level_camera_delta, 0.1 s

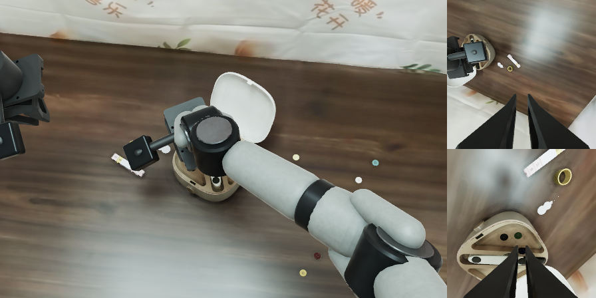R -49 1057 491, -6 99 16, -39 -17 91, 9. L -259 887 462, 29 96 -3, -95 28 -16, 14. Camera 1118, 0 91 42, 100 0 0

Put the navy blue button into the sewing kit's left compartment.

R494508506500499501496 L500500500500500500501
